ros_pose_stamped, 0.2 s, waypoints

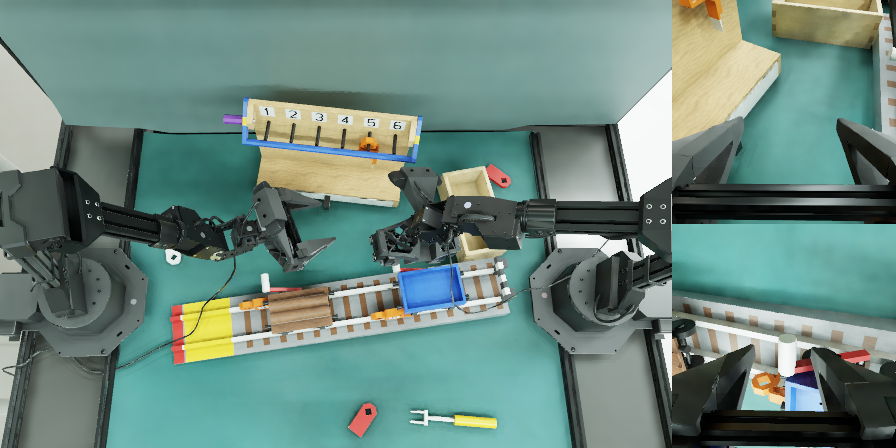R 62 -98 105, -4 30 -95, 13 -94 -30, 42. L 133 34 101, 31 -89 -34, -94 -34 5, 69. Camera -198 26 1035, 33 -2 -94, -1 -100 1
right_pose: {position: {x: 0.0623, y: -0.0978, z: 0.1050}, orientation: {x: -0.986, y: -0.067, z: 0.010, w: 0.152}}
right_gripper: {position: 0.0418}
left_pose: {position: {x: 0.1332, y: 0.0341, z: 0.1011}, orientation: {x: 0.680, y: -0.458, z: 0.458, w: 0.344}}
left_gripper: {position: 0.0694}

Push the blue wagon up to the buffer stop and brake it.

right_pose: {position: {x: 0.0603, y: -0.0982, z: 0.0961}, orientation: {x: -0.986, y: -0.071, z: 0.011, w: 0.148}}
right_gripper: {position: 0.0362}
left_pose: {position: {x: 0.1332, y: 0.0341, z: 0.1012}, orientation: {x: 0.680, y: -0.458, z: 0.458, w: 0.344}}
